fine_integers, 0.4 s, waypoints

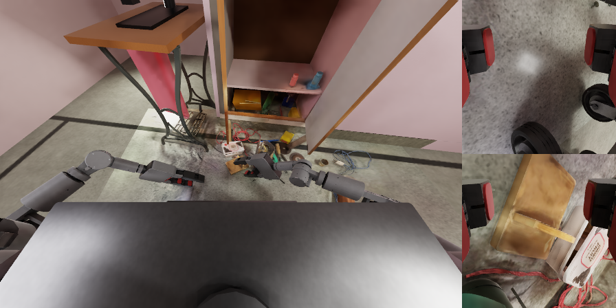R 563 -72 78, 35 57 -75, 44 61 66, 106. L 426 223 158, 6 -69 -73, -6 -73 68, 106. Base. Camera 139 1 931, 54 0 -84, 0 -100 0
56273,-7178,7842,8263,26586,10233,10600,42647,22347,15757,23850,-382,986,10600,0,0,0

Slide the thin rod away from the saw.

56617,-7523,7334,8276,26596,10222,10600,42651,22338,15766,23840,-396,997,10600,8,1,7
